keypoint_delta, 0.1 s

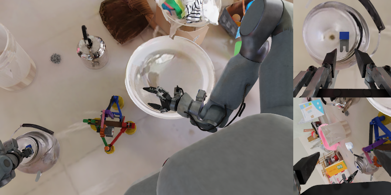R -4 851 285, -86 35 37, 20 90 -39, 99. L -542 985 60, -18 95 24, 87 4 49, 34. Camera 1198, 0 95 31, 100 0 0

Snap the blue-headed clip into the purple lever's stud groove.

R500500500499496501501504498 L495514502496500499504500504
